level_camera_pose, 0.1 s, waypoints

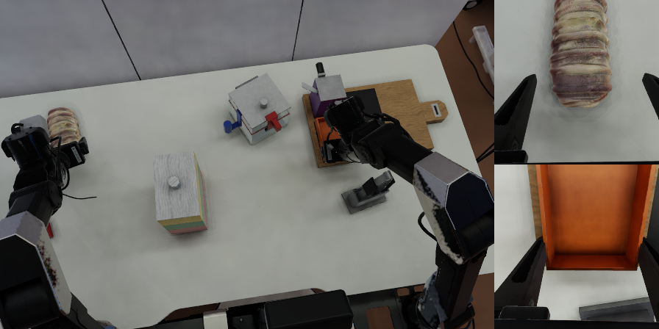R 216 882 343, -5 93 35, 99 -1 15, 76. L -417 849 334, -24 71 67, 94 0 34, 97. Camera 922, 0 95 33, 100 0 0
R554720336495593535599499515076 L396712333476571567594500534097

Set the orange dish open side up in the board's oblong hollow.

R554721335495594534599499516062 L395715335476571567594499534097
